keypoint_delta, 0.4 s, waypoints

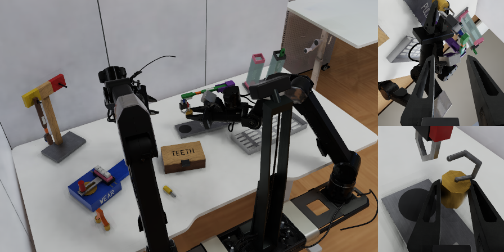R -7 858 1088, -93 21 32, 27 -23 93, 28. L -120 732 965, 51 60 62, -15 -65 75, 35. Camera 922, -1 65 76, 100 1 0

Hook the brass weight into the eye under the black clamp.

R491500499503495510495501486 L500500500500497504501503497
